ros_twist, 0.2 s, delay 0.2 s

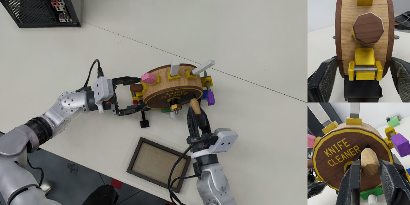R 355 -45 154, 84 54 0, 47 -72 -52, 18. L 357 97 130, 53 -85 -2, -85 -53 0, 62. Camera 105 -38 942, 28 11 -95, 37 -93 0

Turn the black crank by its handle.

right_twist: {linear: {x: -0.015, y: 0.024, z: -0.085}, angular: {x: 0.00, y: 0.00, z: 0.00}}
right_gripper: {position: 0.000}
left_twist: {linear: {x: 0.000, y: 0.000, z: 0.000}, angular: {x: 0.00, y: 0.00, z: 0.00}}
left_gripper: {position: 0.021}
